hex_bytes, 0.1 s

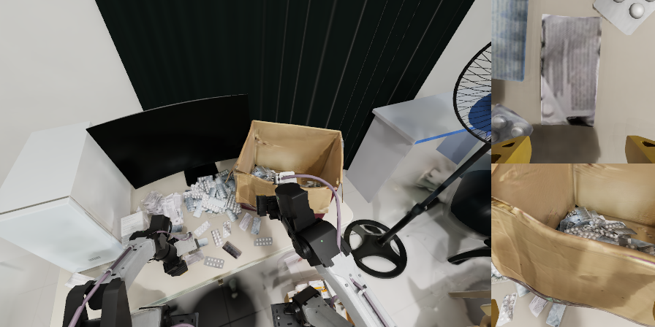R 89 551 374, -12 52 85, 99 3 12, 94. L -262 832 279, 23 97 10, 47 -2 -88, 55. Camera 875, -2 73 68, 100 2 0

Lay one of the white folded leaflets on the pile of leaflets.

8008008008008008000008377EF8377F380183A7BA
